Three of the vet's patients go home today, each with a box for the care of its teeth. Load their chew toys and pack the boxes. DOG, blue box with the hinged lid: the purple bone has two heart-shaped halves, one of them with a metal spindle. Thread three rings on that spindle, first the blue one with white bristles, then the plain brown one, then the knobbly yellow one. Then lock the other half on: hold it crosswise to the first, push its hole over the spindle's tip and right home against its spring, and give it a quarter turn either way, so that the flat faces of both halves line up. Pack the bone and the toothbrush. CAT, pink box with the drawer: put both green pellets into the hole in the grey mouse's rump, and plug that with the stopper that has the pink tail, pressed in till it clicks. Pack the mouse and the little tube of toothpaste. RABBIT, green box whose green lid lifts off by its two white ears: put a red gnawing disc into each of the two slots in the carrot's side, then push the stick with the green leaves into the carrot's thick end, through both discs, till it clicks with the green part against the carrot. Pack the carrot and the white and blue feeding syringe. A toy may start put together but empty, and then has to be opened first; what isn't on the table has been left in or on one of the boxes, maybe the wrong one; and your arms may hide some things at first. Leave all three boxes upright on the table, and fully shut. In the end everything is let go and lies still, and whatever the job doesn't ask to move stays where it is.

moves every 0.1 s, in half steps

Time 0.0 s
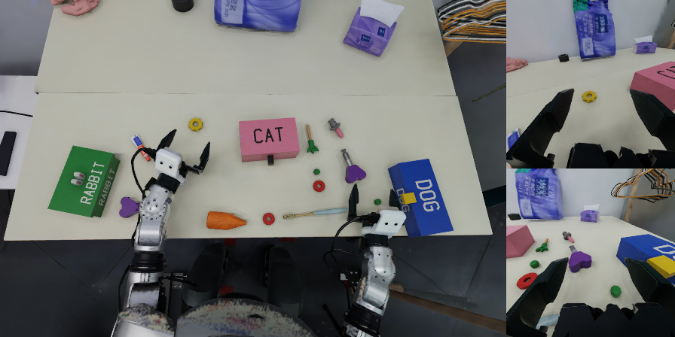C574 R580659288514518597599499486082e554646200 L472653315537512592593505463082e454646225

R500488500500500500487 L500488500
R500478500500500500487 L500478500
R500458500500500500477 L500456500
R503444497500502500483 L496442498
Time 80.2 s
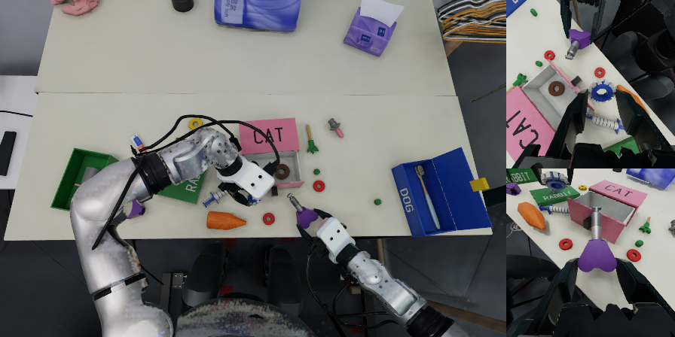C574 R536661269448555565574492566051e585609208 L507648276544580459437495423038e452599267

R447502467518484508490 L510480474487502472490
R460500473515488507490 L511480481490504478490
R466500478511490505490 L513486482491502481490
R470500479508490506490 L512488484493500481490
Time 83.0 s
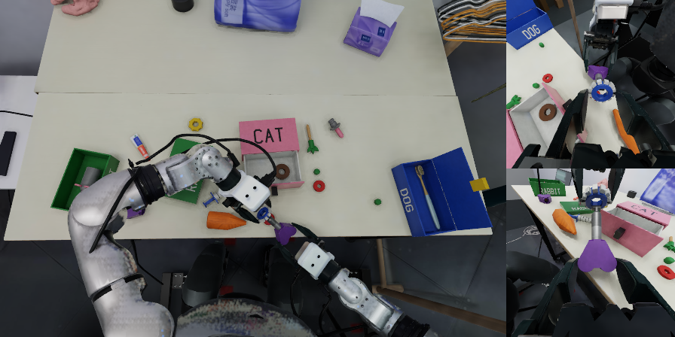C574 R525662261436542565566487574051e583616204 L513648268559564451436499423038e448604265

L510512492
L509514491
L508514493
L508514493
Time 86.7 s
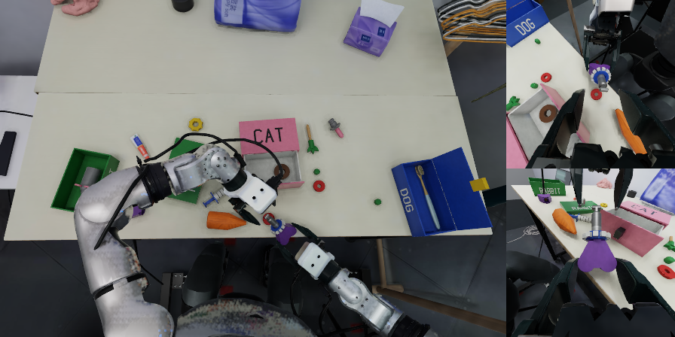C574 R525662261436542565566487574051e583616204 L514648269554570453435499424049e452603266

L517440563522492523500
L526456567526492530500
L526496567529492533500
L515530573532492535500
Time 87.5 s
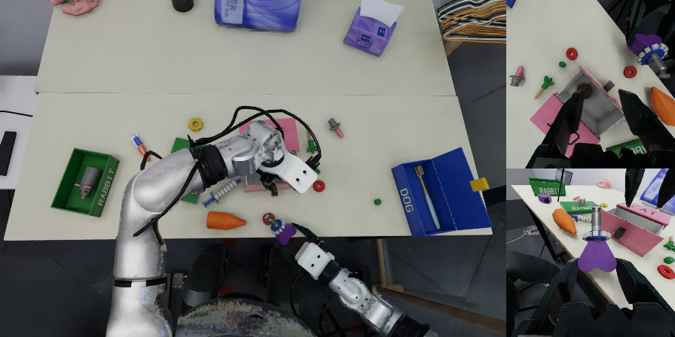C574 R525662261436542565566487574051e583616204 L523650288527594479436502423048e473596270

L501520545521494516495
L505520542521496516500
L499514539518496513500
L498510534515496511500
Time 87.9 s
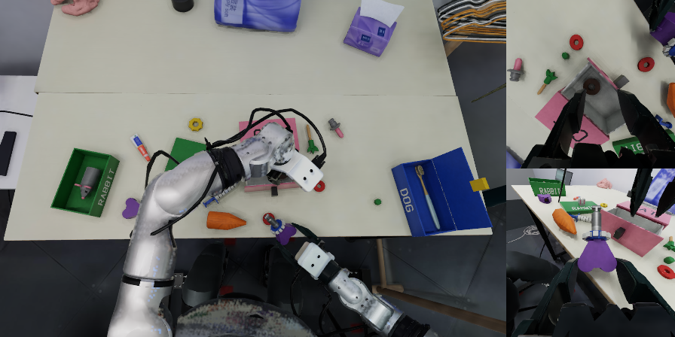C574 R525662261436542565566487574051e583616204 L524654292519597488436503423045e479597270

L497508530514496509500
L498508528512498508500
L497506525512498508500
L496504522508498506500
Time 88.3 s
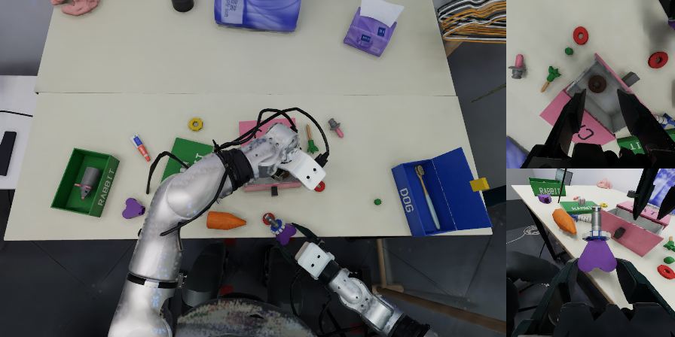C574 R525662261436542565566487574051e583616204 L525655295516598493436505424045e482598269

L495506520507496508500
L495508520509496509500
L492506518507496508500
L491502516505498504500
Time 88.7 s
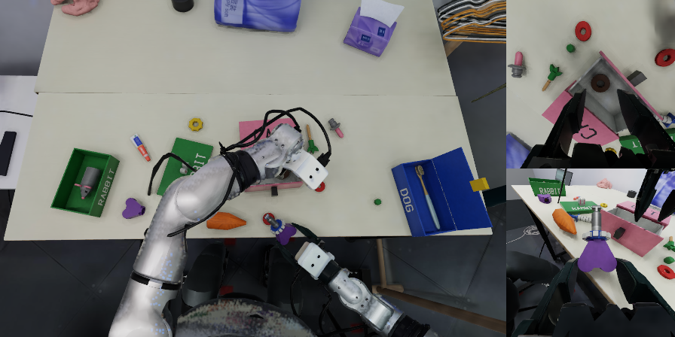C574 R525662261436542565566487574051e583616204 L526656296513599496436506423045e485599268

L491502511
L491502509
L492502507
L492502507
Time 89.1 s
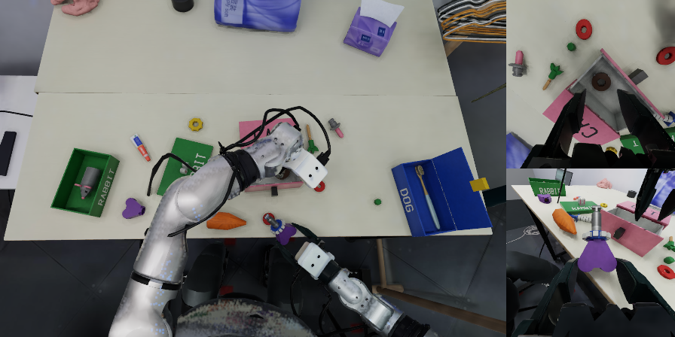C574 R525662261436542565566487574051e583616204 L525656297513599496436506424045e485599268

L493502506
L496502505
hold
hold
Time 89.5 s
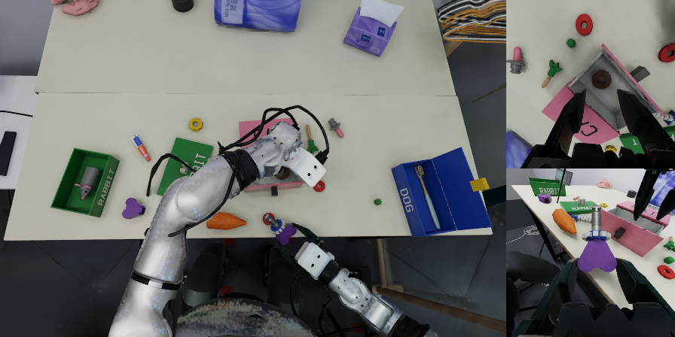C574 R525662261436542565566487574051e583616204 L525656298512599497436506423045e485599268

hold
hold
L501512498
L501524498
L502534501
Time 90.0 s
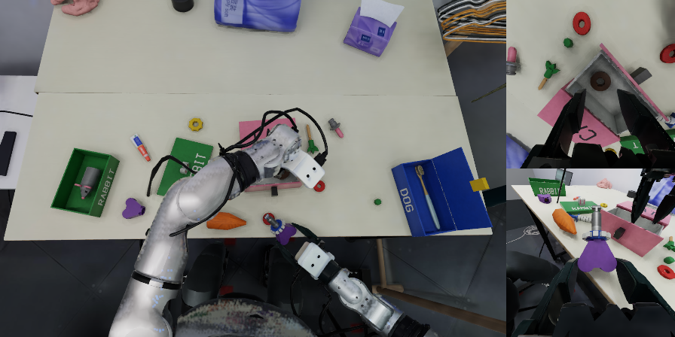C574 R525662261436542565566487574051e583616204 L525659297512599496436505423045e485601268

L504536502501500498500
L503532503
L501524503
L501518503
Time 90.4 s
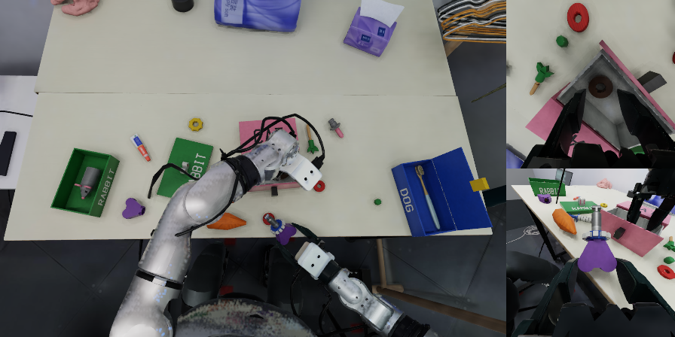C574 R525662261436542565566487574051e583616204 L525664297513599496436505423045e486604267

L501518503
L502518501
L501516503
L501510503
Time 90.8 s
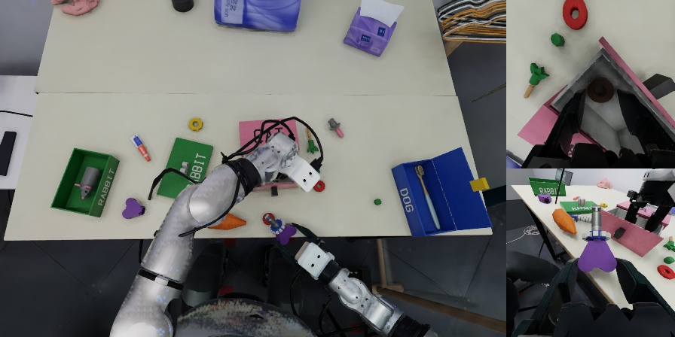C574 R525662261436542565566487574051e583616204 L525667297513599496436506423045e487606267

L501508503
L501510503
L502508501
L502504501
